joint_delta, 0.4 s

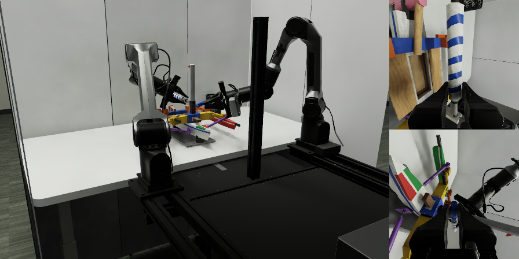R joints 32 98 -24 -30 -57 -90, 270 -32 163, 52 81 -25, 1 29 96, 10. L joints -15 126 -94 -67 63 19, 416 -7 158, -1 -86 -51, 0 -51 86, 19. Camera -816 626 453, 84 -46 -29, -49 -87 -1

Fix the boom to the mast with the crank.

R500500500500500500490 L495476544489488519481
